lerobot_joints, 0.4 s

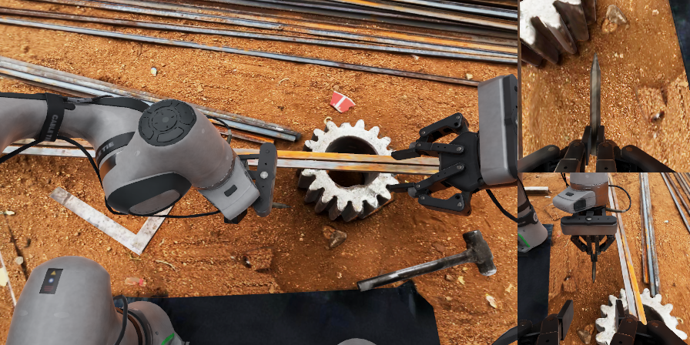R joints -10 -35 -11 -150 35 98 -120, 326 -184 348, 0 69 -72, 100 0 1, 50. L joints 96 41 -103 -167 53 148 31, 301 50 125, 1 -26 -96, -100 -3 0, 10. Camera 112 -5 860, 33 5 -94, 16 -99 0
{"right_j1.pos": -10.4, "right_j2.pos": -34.9, "right_j3.pos": -11.1, "right_j4.pos": -150.1, "right_j5.pos": 34.9, "right_j6.pos": 98.0, "right_j7.pos": -120.0, "right_grip.pos": 56, "left_j1.pos": 96.3, "left_j2.pos": 40.9, "left_j3.pos": -102.7, "left_j4.pos": -166.9, "left_j5.pos": 53.0, "left_j6.pos": 148.2, "left_j7.pos": 30.8, "left_grip.pos": 12}

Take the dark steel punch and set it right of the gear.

{"right_j1.pos": -10.4, "right_j2.pos": -34.9, "right_j3.pos": -11.1, "right_j4.pos": -150.1, "right_j5.pos": 34.9, "right_j6.pos": 98.0, "right_j7.pos": -120.0, "right_grip.pos": 56, "left_j1.pos": 100.9, "left_j2.pos": 56.5, "left_j3.pos": -105.0, "left_j4.pos": -164.6, "left_j5.pos": 48.2, "left_j6.pos": 139.3, "left_j7.pos": 38.7, "left_grip.pos": 0}
